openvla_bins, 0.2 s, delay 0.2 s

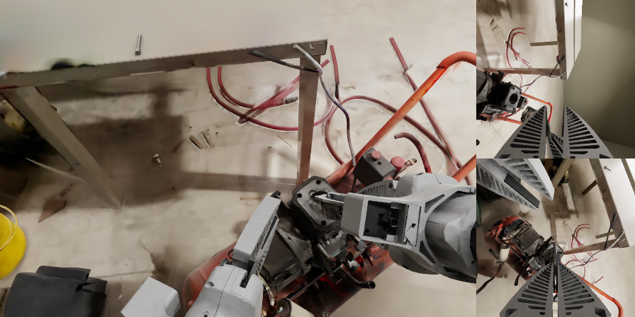R 166 66 550, -17 1 99, 15 -99 3, 4. L 41 76 524, 39 -61 69, 0 -75 -66, 30. Camera 1353, -10 -50 -86

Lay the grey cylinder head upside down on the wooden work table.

126 131 122 162 113 108 0 140 133 124 128 132 126 64
